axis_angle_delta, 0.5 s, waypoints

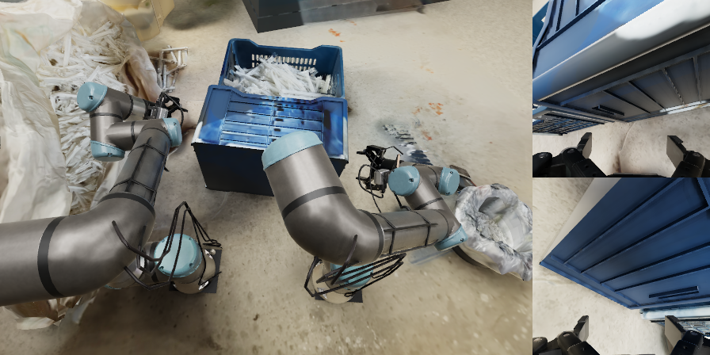R 370 -311 149, 55 53 -65, 71 12 69, 88. L 431 306 241, 39 -50 -77, -83 17 -54, 88. Camera -191 6 1010, 49 1 -87, 6 -100 2

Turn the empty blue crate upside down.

right position: 0.0 0.0 0.0; rotation: 0.75 0.54 -0.37 0.2
left position: -0.5 1.6 -2.4; rotation: -0.73 0.29 0.62 18.2
